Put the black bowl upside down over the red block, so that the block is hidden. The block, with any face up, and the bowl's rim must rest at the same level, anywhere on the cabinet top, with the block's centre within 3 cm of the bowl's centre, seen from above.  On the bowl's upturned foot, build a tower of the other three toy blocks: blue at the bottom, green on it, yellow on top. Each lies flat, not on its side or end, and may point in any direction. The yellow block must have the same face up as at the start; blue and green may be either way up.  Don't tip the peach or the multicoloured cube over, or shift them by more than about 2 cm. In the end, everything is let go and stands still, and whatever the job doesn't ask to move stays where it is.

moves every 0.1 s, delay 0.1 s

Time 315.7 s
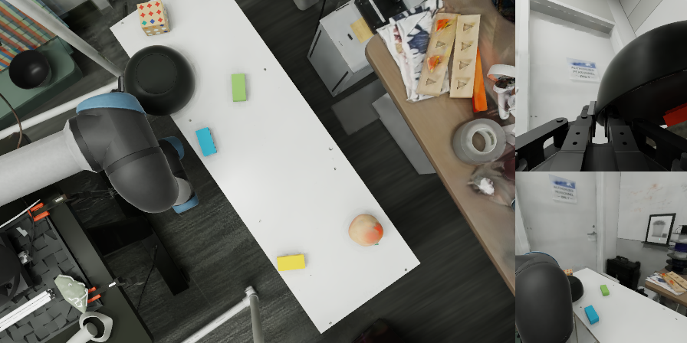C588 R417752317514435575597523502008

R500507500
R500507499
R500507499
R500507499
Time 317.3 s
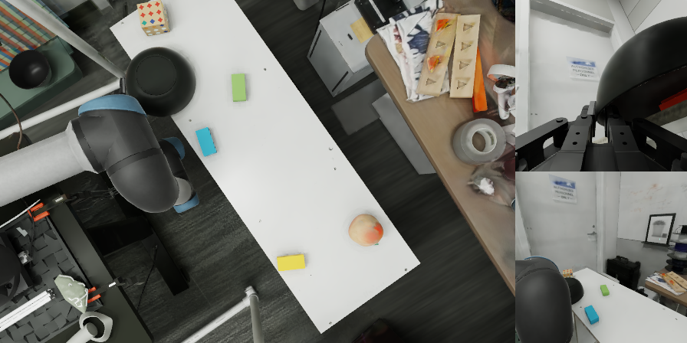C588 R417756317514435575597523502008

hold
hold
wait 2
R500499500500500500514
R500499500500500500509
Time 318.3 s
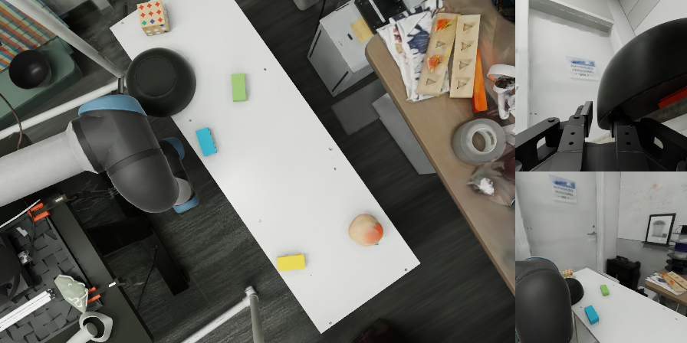C588 R417756317515435575597524501018

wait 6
R498506500
R497512500
R496518499
R495522499
R494525500
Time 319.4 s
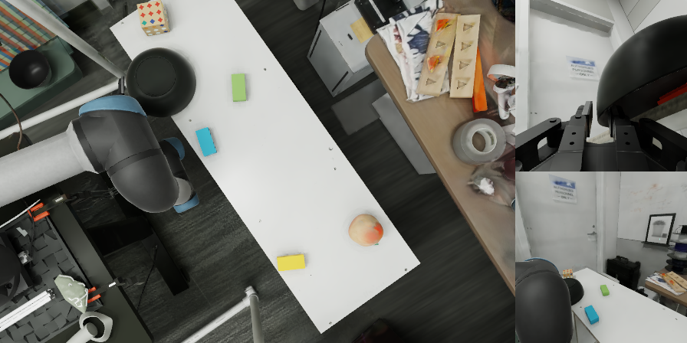C588 R417758317514435575597523501018

R493526500
R494524500
R493522500
R492519500500500499500
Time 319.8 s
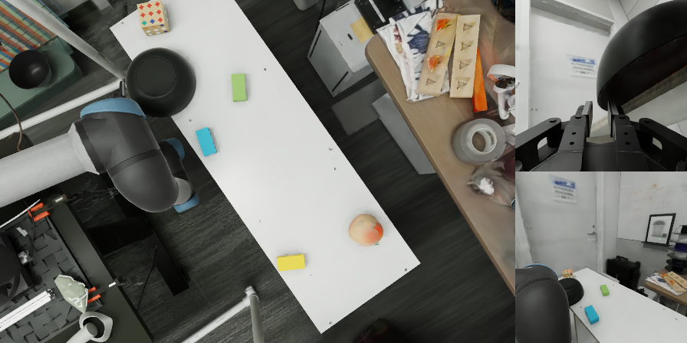C588 R415763317514435575597523501018

R487513499500501497500
R483507499499503495500
R479502498499504493500
R476498498499505491500
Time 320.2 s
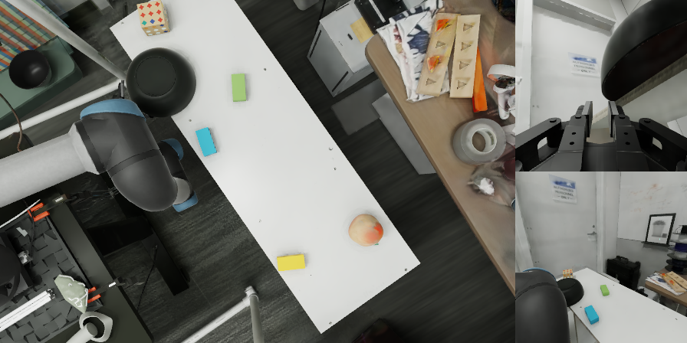C588 R413766316513435575598520500018

R475496498499505491500
R475494497499505490500
R476492497499505490500
R481491495499505490500
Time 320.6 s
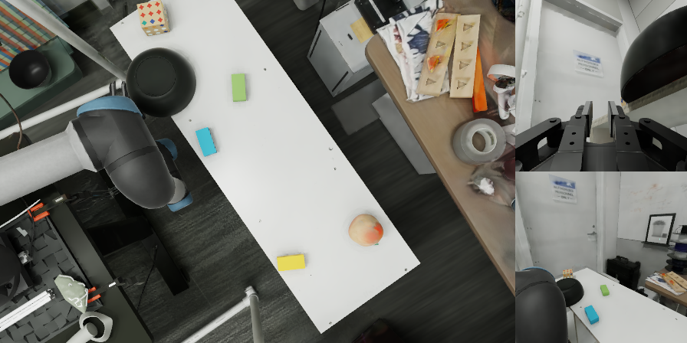C588 R407765316512434575599512495018

R486489493499504491500
R494488491499504492500
R501487489499503493500
R506486487499503494500
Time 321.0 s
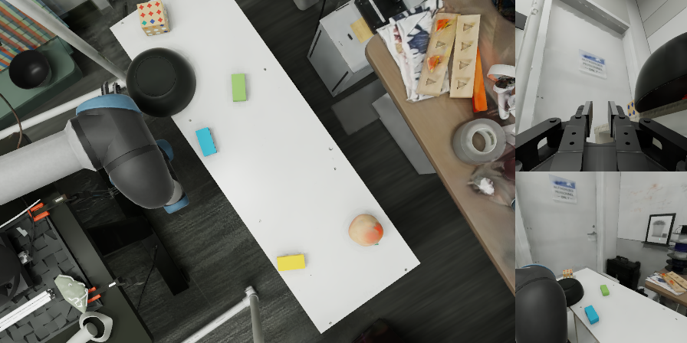C588 R404762314510434575600506492018

R509485486499503494500
R511485485499503495500
R512485485499503495500
R512485486499503495500
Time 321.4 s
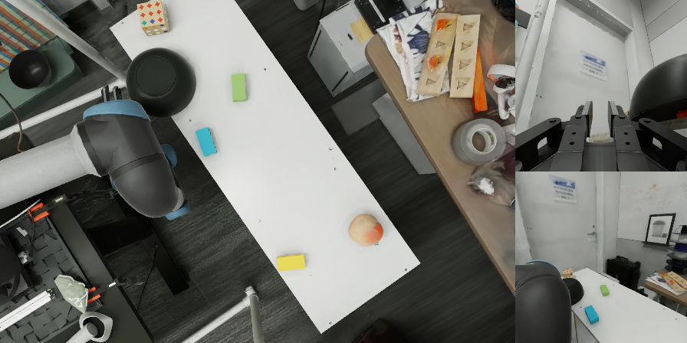C588 R406759311508434575599501490018

R512486486499503495500
R512486486499502495500
R513486486499502495500
R513485485499502495500
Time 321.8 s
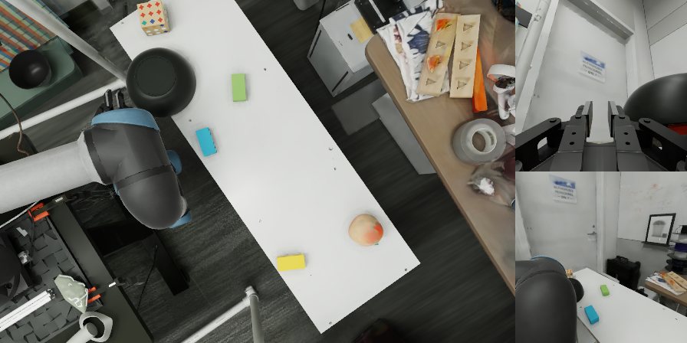C588 R409755308507434575599496487018

R513485485499503496500
R513485485499503496500
R513486486499503496500
R513489491497504496500
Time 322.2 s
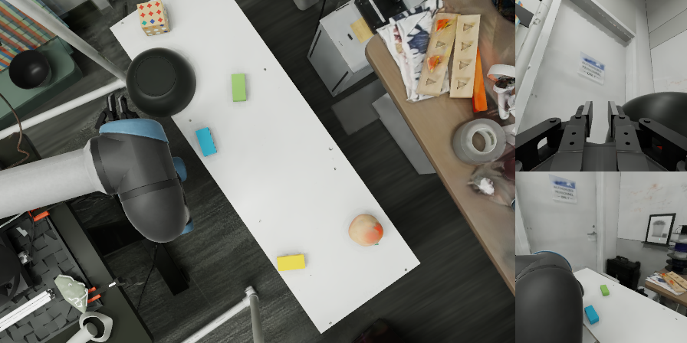C588 R412751304506435575599492485018

R512492496496504496500
R514495503494507495500
R515498509492509495500
R517500512491510495500
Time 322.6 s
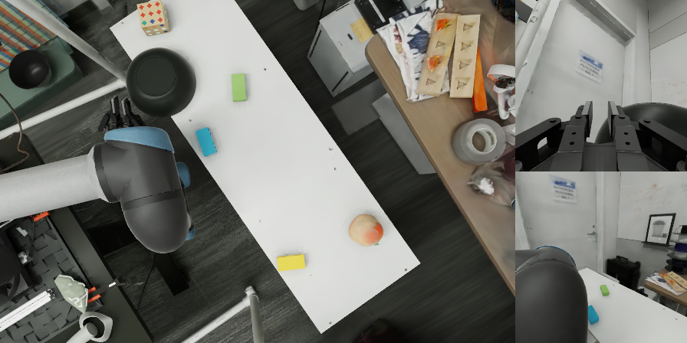C588 R415749303507437577597488481018

R518501515489512494500
R518501516488513494500
R518501517488513494500
R518501517487514494500
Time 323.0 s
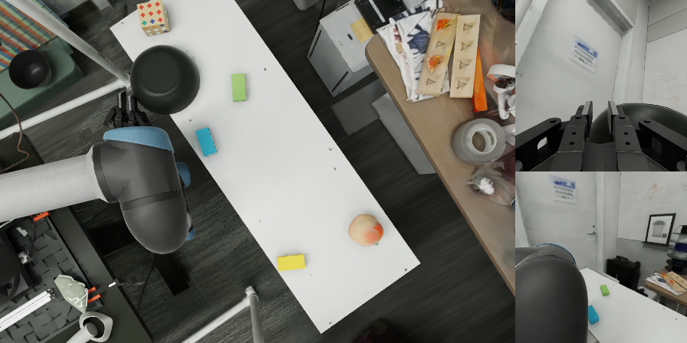C588 R420749306513444582594481472018

R518502518486514494500
R517502517486514494500
R517502517486514494500
R517502517485514494500
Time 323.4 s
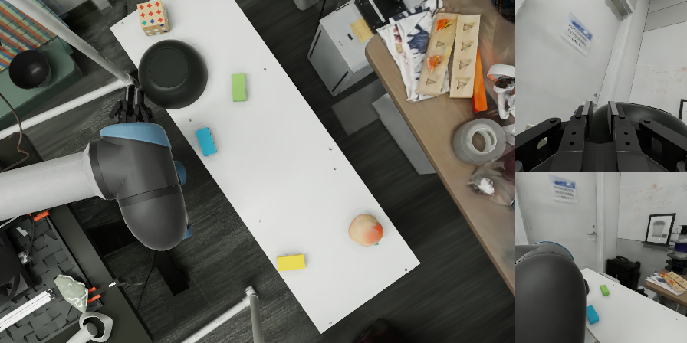C588 R424749310520452585589473464018

R516502516486513494500
R512502513489510495500
R508501509492506497500
R504495505495503498500
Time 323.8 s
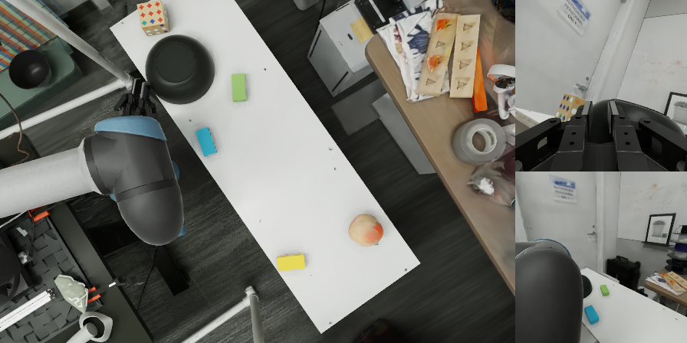C588 R428749313527460588584466458018

R501489503496501499500
R500483501496500500500
R499481500496500500500
R502482503489498500506
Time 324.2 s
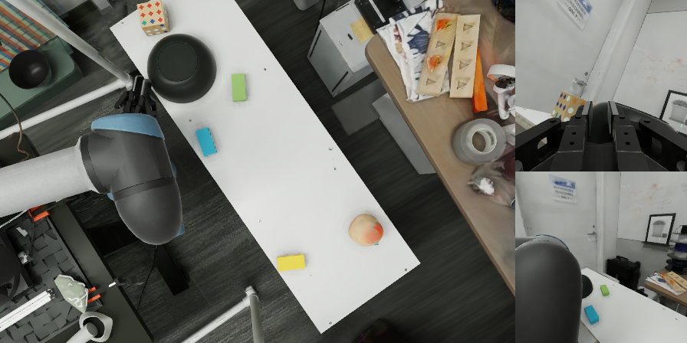C588 R429747314528463589583463458018

R505484505482497500506
R508486508476496500509
R509488509471496500509
R510488509469495500508
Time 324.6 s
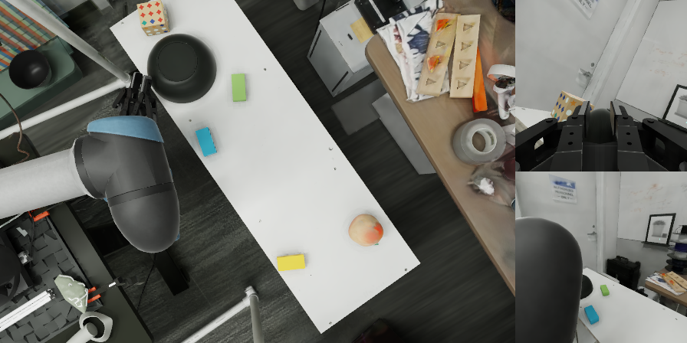C588 R430743315526474593584458465023

R510489509468495500506
R510489509468494500507
R509490509467494500506
R509491509467494499506
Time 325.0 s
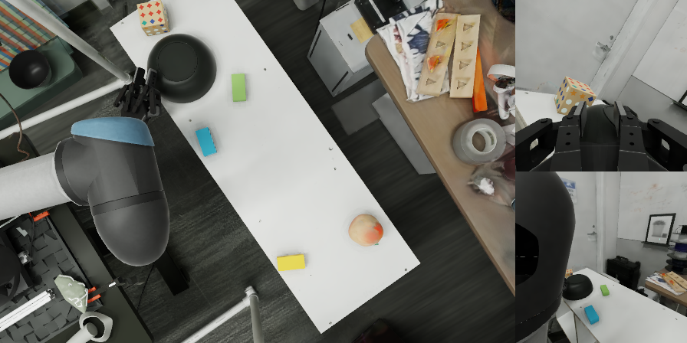C588 R433740318523500597585451480030

R508491509467494499506
R507492509467494499507
R507492509467494500506
R506492509466493500507
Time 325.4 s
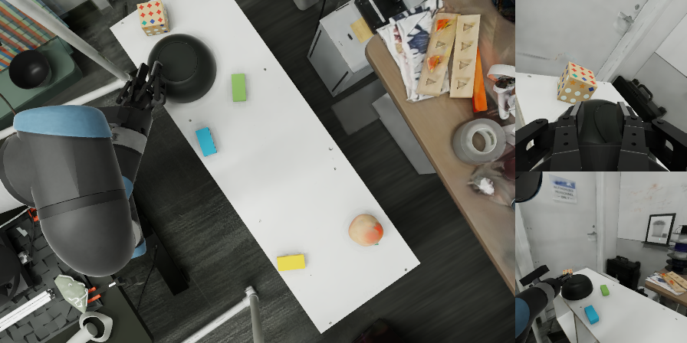C588 R436737320520526594585447497036

R506492508466493500507
R506491508466493500507
R506491508466494500506
R507490507466494500507
